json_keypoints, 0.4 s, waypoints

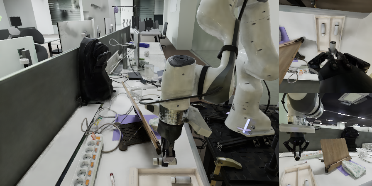R 424 342 161, 6 -1 -100, -4 100 -1, 22. Camera 488 801 604, 4 -92 -40, -100 -5 0
{"arm": {"points": [416.2, 343.5, 280.8, 424.6, 321.4, 161.3, 423.1, 363.5, 160.8]}}

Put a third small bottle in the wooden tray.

{"arm": {"points": [422.4, 380.6, 224.2, 432.6, 371.0, 104.6, 431.5, 391.0, 104.6]}}
